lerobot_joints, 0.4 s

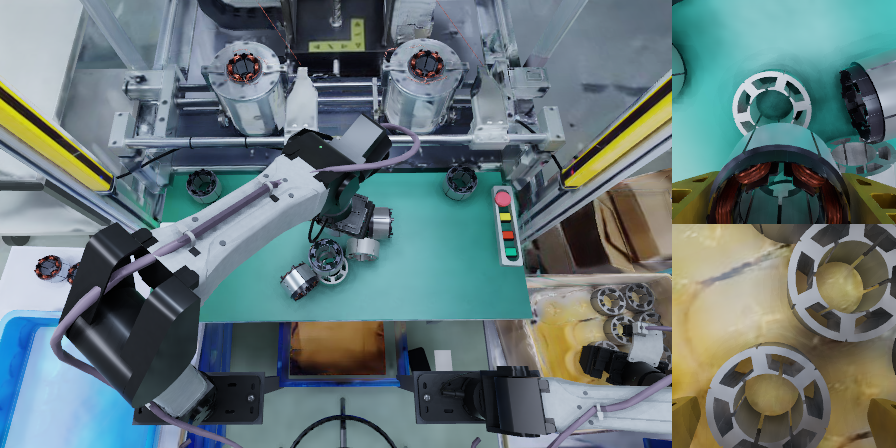R joints -91 139 58 -3 -22 -77, 62 -572 50, 38 -10 -92, -22 -98 2, 86. L joints -40 105 78 -54 -3 -20, 291 1 299, 15 -5 -99, -34 -94 0, 59. Camera 45 -3 944, 34 1 -94, -1 -100 -1
{"right_j1.pos": -90.6, "right_j2.pos": 139.4, "right_j3.pos": 58.0, "right_j4.pos": -2.5, "right_j5.pos": -21.7, "right_j6.pos": -77.0, "right_grip.pos": 91, "left_j1.pos": -40.0, "left_j2.pos": 105.0, "left_j3.pos": 78.0, "left_j4.pos": -54.5, "left_j5.pos": -3.1, "left_j6.pos": -19.6, "left_grip.pos": 63}

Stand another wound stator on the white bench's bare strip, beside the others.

{"right_j1.pos": -92.0, "right_j2.pos": 131.1, "right_j3.pos": 55.4, "right_j4.pos": -8.2, "right_j5.pos": -21.9, "right_j6.pos": -78.4, "right_grip.pos": 92, "left_j1.pos": -34.8, "left_j2.pos": 102.4, "left_j3.pos": 93.5, "left_j4.pos": -67.9, "left_j5.pos": -4.4, "left_j6.pos": -23.5, "left_grip.pos": 20}
